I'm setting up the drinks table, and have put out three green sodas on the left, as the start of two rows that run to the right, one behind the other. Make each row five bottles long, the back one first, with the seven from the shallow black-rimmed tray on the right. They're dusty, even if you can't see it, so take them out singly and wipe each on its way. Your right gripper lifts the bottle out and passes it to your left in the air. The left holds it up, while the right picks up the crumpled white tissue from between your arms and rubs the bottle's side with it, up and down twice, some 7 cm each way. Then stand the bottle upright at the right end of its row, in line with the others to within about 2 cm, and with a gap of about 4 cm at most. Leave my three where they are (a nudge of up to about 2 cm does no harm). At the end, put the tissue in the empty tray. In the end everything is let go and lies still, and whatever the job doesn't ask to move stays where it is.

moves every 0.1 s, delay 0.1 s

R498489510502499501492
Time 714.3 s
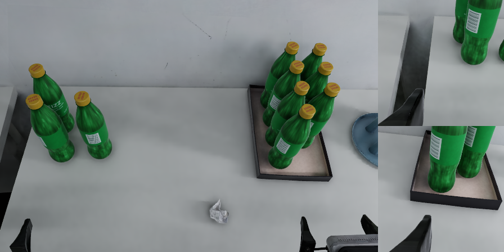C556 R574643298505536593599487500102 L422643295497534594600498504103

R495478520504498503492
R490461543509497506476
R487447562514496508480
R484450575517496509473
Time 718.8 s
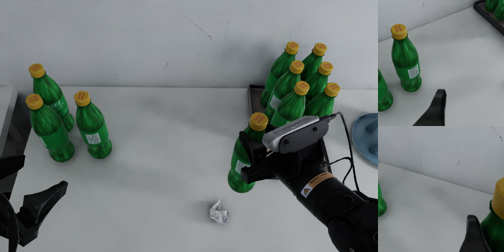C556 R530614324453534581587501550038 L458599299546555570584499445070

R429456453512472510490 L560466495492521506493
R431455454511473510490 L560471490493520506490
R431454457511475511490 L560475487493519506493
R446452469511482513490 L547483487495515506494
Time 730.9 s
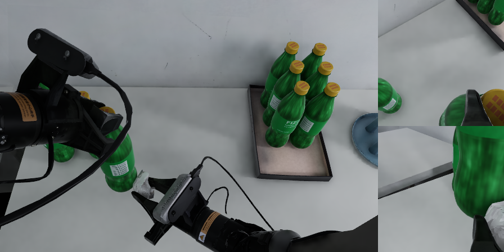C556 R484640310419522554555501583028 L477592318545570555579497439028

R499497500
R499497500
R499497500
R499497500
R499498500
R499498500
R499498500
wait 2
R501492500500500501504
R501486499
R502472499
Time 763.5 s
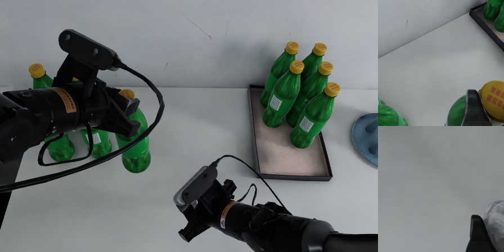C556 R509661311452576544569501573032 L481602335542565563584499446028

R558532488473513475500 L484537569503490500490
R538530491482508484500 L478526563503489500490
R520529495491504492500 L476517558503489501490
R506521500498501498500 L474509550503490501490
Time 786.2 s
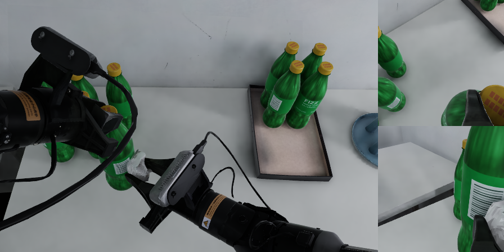C556 R483620310418521553555501584028 L477592318543572555579499439027

R500522500
R500537500
R500550500
R501557500498500497500
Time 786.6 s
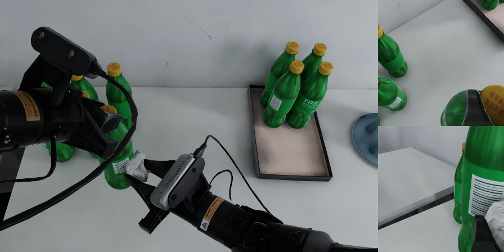C556 R483623310417517554555501584028 L477592318542572555580500439027

R502548499498500497500
R503536499
R503522499
R503514499
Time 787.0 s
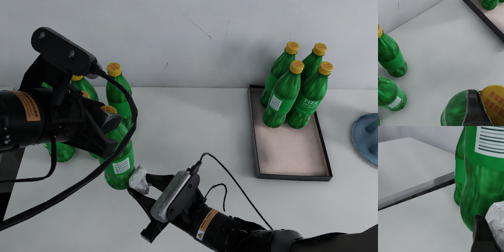C556 R482636310418518554555500584028 L477592318542572555580500439027

R504511498
R504511498498500497500
R504511498498500497500
R503509499
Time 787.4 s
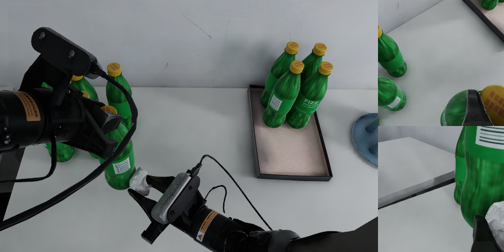C556 R483637310418518554555500584028 L477592318543572555579499439027

R502506500
R502503500
R501502501
R501502501
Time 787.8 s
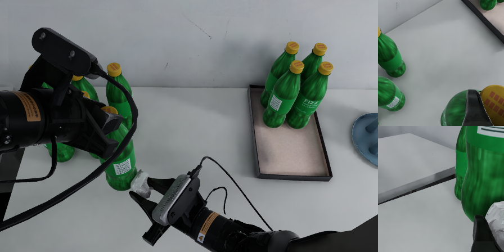C556 R483639310418519553554500584028 L477592318543572555579499439027

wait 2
R512504493497501494500
R523506487493501489500
R535523494486504480500 L502501510500499501490
R541539504481508473500 L504503520501498502490
R548552511476511469500 L510509544502496502490
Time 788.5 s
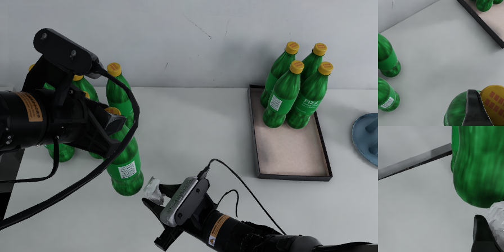C556 R491644308424537553557500582027 L479592318545572554579496439027

R552554512474513468500 L515517564501494503490
R557545508473514469500 L516525580501492502490
R560537502472514470504 L514529586502492502490
R559531493473513473500 L508535585502492502490
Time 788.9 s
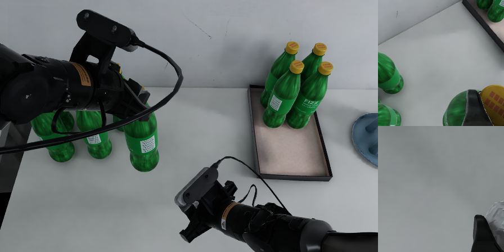C556 R510662311453576544569501572027 L486598336541573555583496444027

R555527488474512476500 L504538582502492502490
R535527490483507485500 L499538572502493502490
R517528495491503492500 L496536564502494502490
R504521499 L493525546502495502490
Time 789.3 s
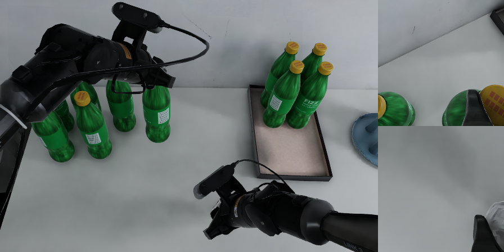C556 R526672308479594526578500563027 L490614361536574557587496451027

R499515501 L492514532502497501490
R498507502502500502519 L491501517503498501490
R497502502502500502519 L491493509504499501490
R498500501502499501511 L492490505504500501490
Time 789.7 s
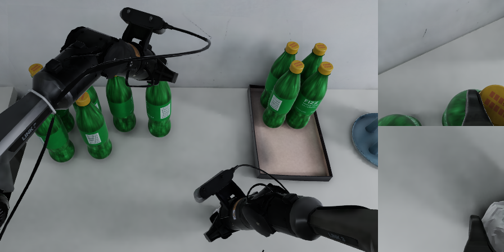C556 R527677308481595524578500562039 L490622371534575557589495454027

L492490504503500501490
R498500500 L491490504503500502490
R498500501 L491491503503500502490
R498499500501499501521 L492493502502500502490
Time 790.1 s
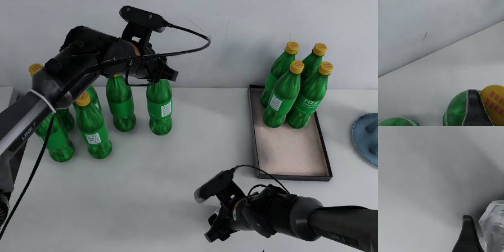C556 R527677308480595525578500562045 L490621371534574558589495454027

R498498500500499501521 L493495501
R500482497500500500515 L496495500
R502466496500500500506 L498496499
R502470496 L499498499
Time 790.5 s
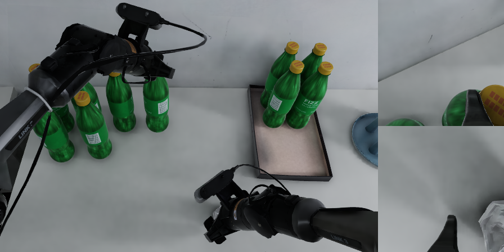C556 R527675308480595525578500563068 L489620372533573559589496454027

R501482498
R500492500
R499495501
R498495501
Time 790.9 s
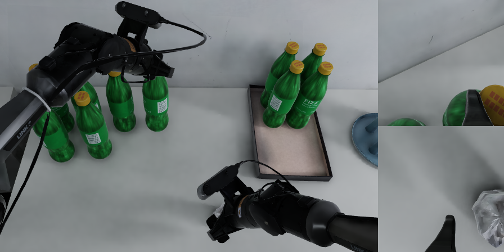C556 R528670307480595525578500562070 L489620372533573559589497454027

R498495500
R499496501
R499497501
hold
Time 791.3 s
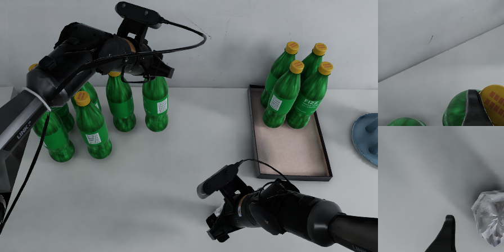C556 R528669307480595525578500562070 L489620372533573559589497454027

hold
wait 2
R497496511504502504500 L497507504501499500490
R493493521507505508500 L493515507502498500490
R491484542514510514496 L493519507
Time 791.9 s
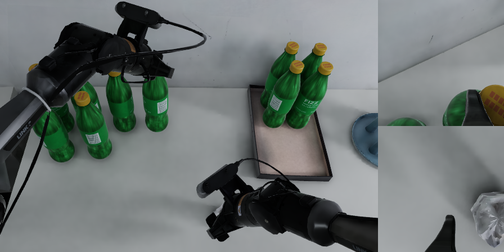C556 R527668308479594526579500562070 L488620372533573560589497454027

R491476560521515519500 L494521506
R500469570525518520494 L496516504
R508465573527519518500 L498511503
R520463570527521515495 L500506502501499499514
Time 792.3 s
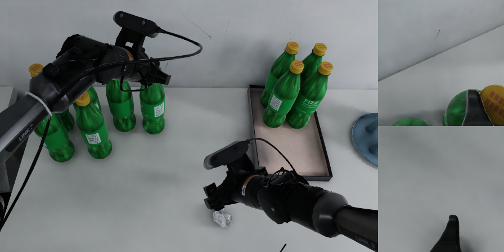C556 R525661325468581549586503550064 L487626373532573560589498455027

R529461568527522512500 L500504502500499499513
R541460562528523508495 L500503501500499499525
R549458558527524506500 L498519497494500502515
R557458550527524503495 L493534487488500506507
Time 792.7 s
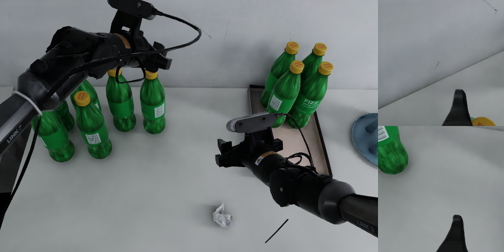C556 R534649347474558577596504529058 L488613376536562569589498455049

R562458544526525501500 L489528479488500506500
R565460534525525499500 L483516466488499506500
R567461527523525498500 L478504457488499506500
R555470517518520498500 L480507461488500506500
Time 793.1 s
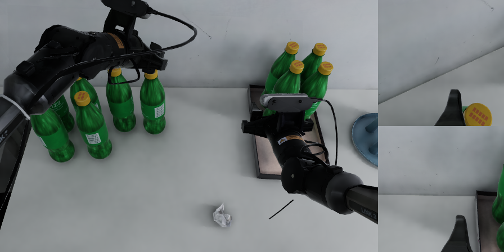C556 R552636360496534594600502504055 L485609370536563569589498455052

R542478511513516497500 L484515469488500506500
R524488506507509498500 L491529480488500506500
R514495503504505498500 L494538488487499506500
R508499502502503499500 L496541492488499506500
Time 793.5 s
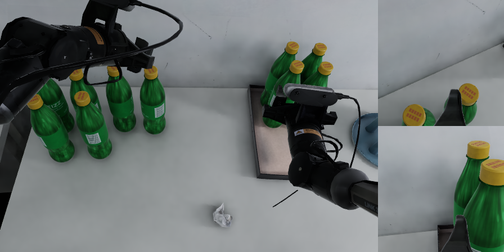C556 R564629364510522597599501489055 L481601363536563569589499455052

R506499502502502499500 L496540493488500506500
R506500501 L496539494488500506500
R506500501 L497537494488500505500
R504500501 L498532495490500505500
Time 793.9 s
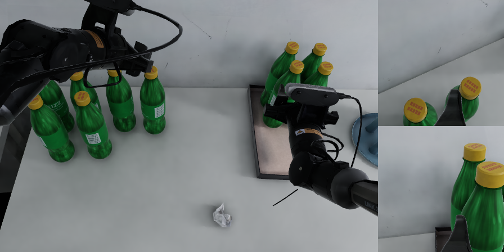C556 R565628364512520597599501488055 L480604362534566567589499455052

R502501501 L499524497493500503500
R501501500 L500514499496500502500
L500505500
hold
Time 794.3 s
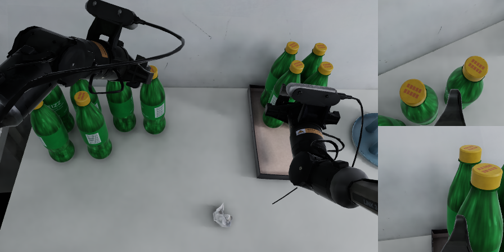C556 R566628365513520597599500487055 L480610361532572562590499456052

hold
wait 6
R502506512
R503511525
R504511536
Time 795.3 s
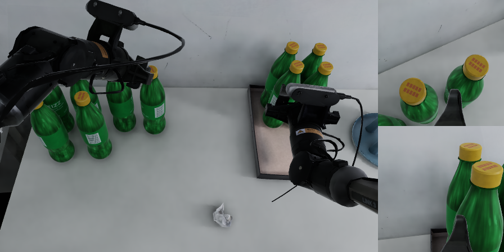C556 R566630366513521597599499487055 L480611361531572562590499456052

R503507540
R502502532
R501501524
R500500514500500500493
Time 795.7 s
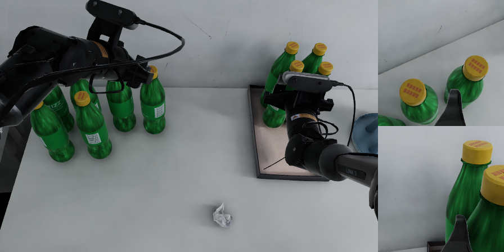C556 R568633377513520597599499487055 L480610361532572562590499456052

R499500508499500501493
R498500504499500501460
R499501502499500501460
R500501502499500501463
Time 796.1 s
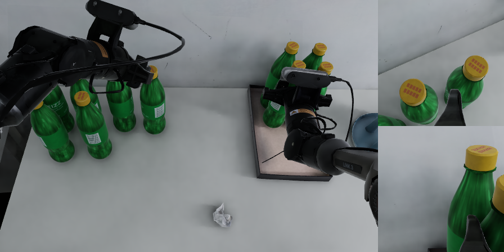C556 R567633380513519597599499487038 L480610361532572562590499456052

R500501502499500501463
R500501502499500501463
R499488501499498501490 L503497494500501500500
R499474500499495501490 L506494488501502500500
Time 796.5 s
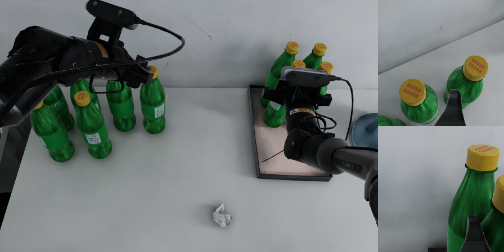C556 R567633380513520597599499487037 L480610361532572562590499456052

R498449498500491500490 L511487477501505499500
R496424497502487500490 L515482467502507499500
R486409489506486500490 L516480461502508499500
R478393482513486500490 L516481459501509500500
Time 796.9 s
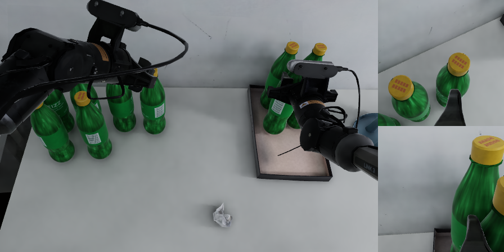C556 R567632378502536593600501498037 L483606355535570562588499452052

R464400468519486500490 L514483458501509500500
R453417456520485501490 L513484457501509500500
R443436447519483501490 L511485456501509500500
R439451442515481503490 L510486455501509500500
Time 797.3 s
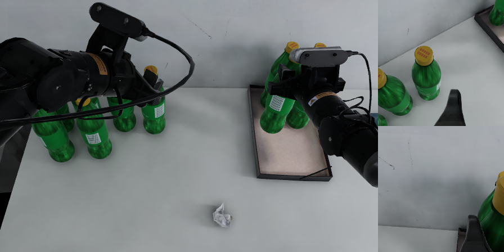C556 R556616366488534593599500513037 L488599342541568560583499444052

R440455441514480503490 L507487455501509500500
R442453442515480505490 L506487455501509500500
R442449443517479506490 L503488455501509500500
R442447443517477506490 L502489455501509500500
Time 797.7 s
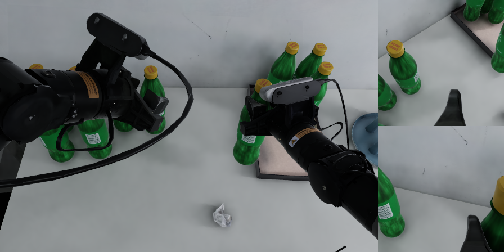C556 R537617345467537587594501535037 L491593328548567557577499436052

R443448443516476508490 L500491454501509500500
R443451442515476509490 L498492454501509500500
R443453441514475510490 L496493454501509499500
R443454441514474510490 L494493455501510499500
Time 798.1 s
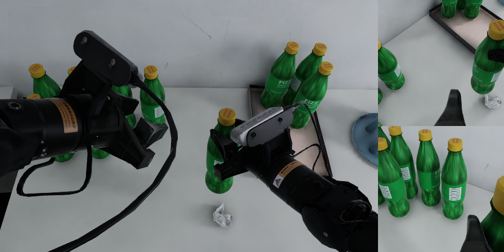C556 R518615325445536575581501559037 L491588313555565553570499429052

R445453443513475511490 L492495456501510499500
R447453444512476512490 L491496457501510500500
R459453457511482513490 L493499466500508500500
R470452471510487514490 L495501474500506500500
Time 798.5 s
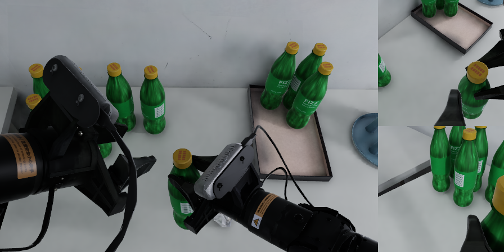C556 R501615305425536556560501580037 L489585300561563549563499423052

R483452488510494514490 L497503485500504501500
R490452498511498514490 L498504492
R493452502511499514490 L499504496
R494451502511500514490 L499504497
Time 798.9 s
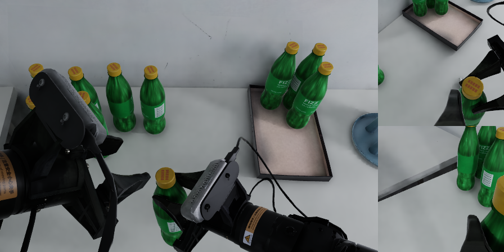C556 R496615299421536549553502585037 L488584296563563546560499420052

R494451503510500514490 L499503497
R494451503511500514490 L499504497
R496455503509500514490 L499503497
R498465502507501512490 L500502498
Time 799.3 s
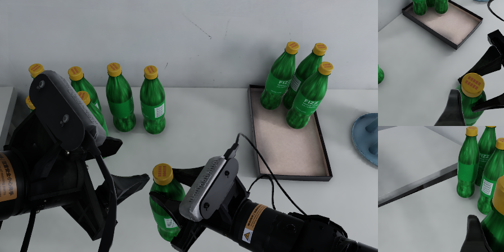C556 R495611300419532550553500585037 L488585296562563546560499420052

R499476501505501508490
R500487501503500504490
R500495501
hold
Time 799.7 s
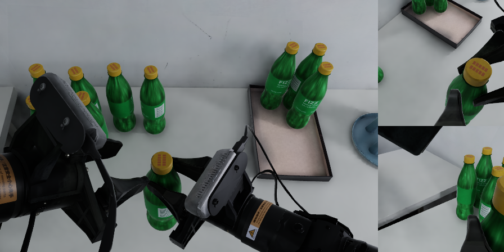C556 R494603300417522551553500585037 L488585295562563546560499420052

hold
hold
hold
hold
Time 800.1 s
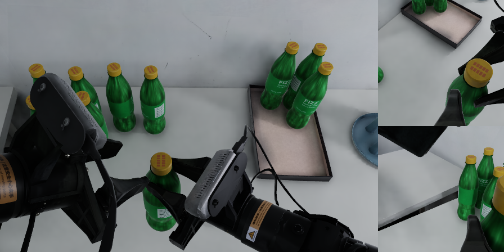C556 R494603300417522551552500585037 L488585295562563546560499420052

L509509506
L517519512500501500500
L525524517
L530526522
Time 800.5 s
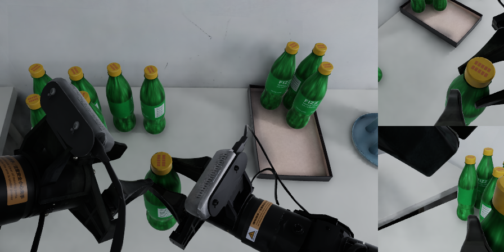C556 R494603300417522551552500585037 L490589296562564545559500419052

L525520519
L520514515
L512507509
L508503506
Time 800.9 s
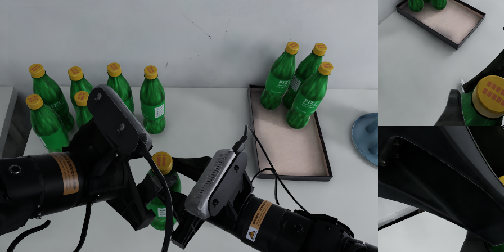C556 R494603300417522551553500585037 L496596301562564545559500419052

L506501504500500498460
L505501504500500498460
L505501504500500499462
L505502503499500499474
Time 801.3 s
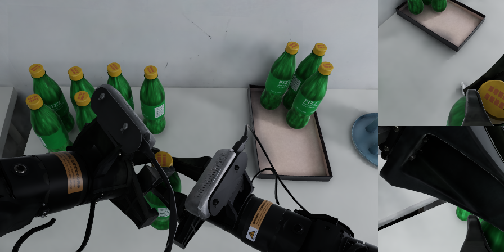C556 R494603300417522551553500585037 L497596302563564545559500419027

L504501503499500499474
L503501502499500499474
R500512498498500497490 L505492503502500496490
R501522497495500493490 L506484504504500494490
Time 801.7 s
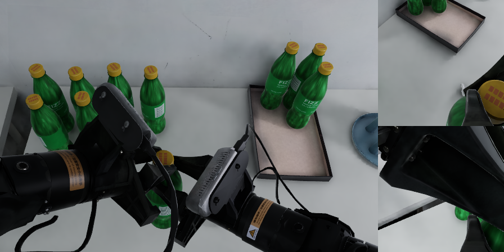C556 R495603301418522552553500585037 L497596302563563545559500419027

R503532496494500489534 L507475504506500491490
R504541495492499486534 L507467504508500488490
R504544493491499485534 L507464504509500487490
R504552492489499484514 L506456504511500486490
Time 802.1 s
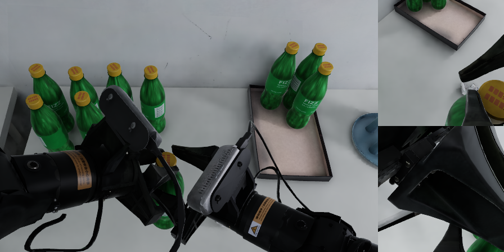C556 R495602302418521553554499584067 L498598303562565544559499419027

R520548479489498484500 L502455505510499487490
R536544467489496484500 L498456507510497488490
R540568478481502477500 L489458513509494489490
R536594496473509470500 L481461519509492491490
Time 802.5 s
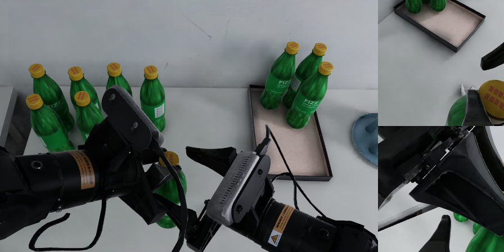C556 R501599297417520552553500585075 L499598303563564545559499419027

R533622512465516462500 L470463525507487493490
R536636518461520458500 L462465529507485495490
R545640516459522456500 L457465528506484496490
R554635510458524456500 L455463527507483496490
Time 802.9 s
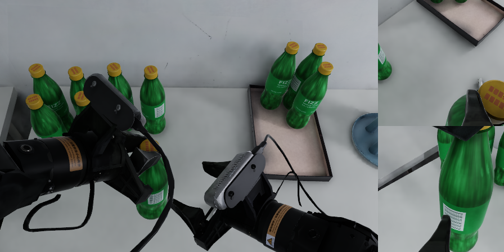C556 R507619302431549554565508576075 L490601310554568549568499427027

R562625500459524458500 L464460521509486495490
R567614491459525460500 L473459515510490494490
R563593484466520465500 L484457509511494492490
R557574478471515470500 L492456505511496491490
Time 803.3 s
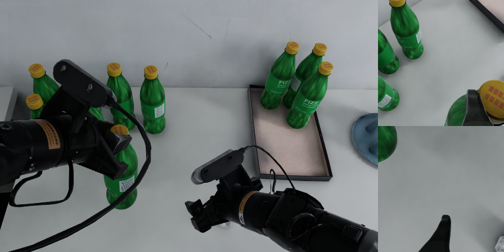C556 R517647309462582544583509555075 L479603317543572554578500437027

R546554476479509477500 L496456502512498491490
R539542476483505481500 L498456502512499491490
R535536475485504483500 L498456502512499491490
R535535475485503484500 L498456502512499491490
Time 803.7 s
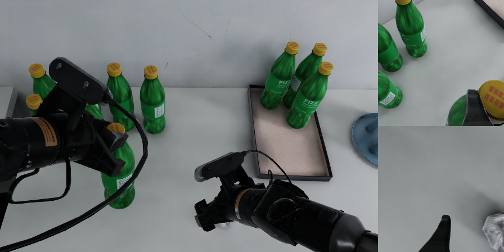C556 R521654309473588538588506548075 L478602317542572555579500438027

R534535474485503484500 L499462501511499492490
R534535474485503483500 L499474501508499494490
R531531475487502485500 L500487502504499497490
R524522480490502489500 L500496503
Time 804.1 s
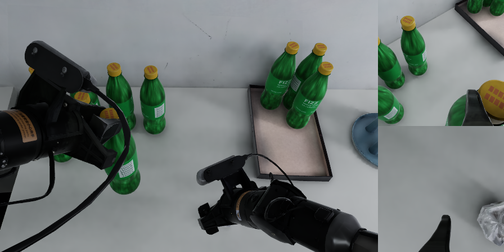C556 R524658307479592534588503546075 L478592317547564561579500439027

R516512487493501492500 L500500502
R509506492496501495500 L500501502
R505503496498501498500
R502500499
